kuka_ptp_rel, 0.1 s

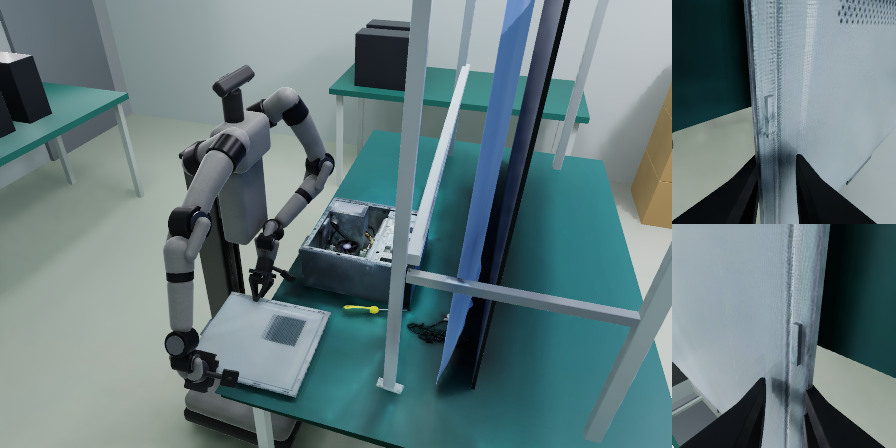R joints -31 69 -90 -46 74 8 -71, 123 -467 23, -6 66 -75, 7 -74 -66, 22. L joints -29 13 -116 -91 117 -25 15, 96 -160 21, 6 -70 -71, 7 -71 70, 21. Camera 774 -1207 1153, -29 77 -56, 93 36 0

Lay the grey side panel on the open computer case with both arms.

R: PTP_REL {A1 -0.21, A2 0.20, A3 -0.15, A4 -0.28, A5 0.01, A6 0.06, A7 0.06}
R: GRIP(14.9)
L: PTP_REL {A1 -0.09, A2 0.03, A3 -0.03, A4 -0.17, A5 0.01, A6 -0.07, A7 0.04}
L: GRIP(15.2)
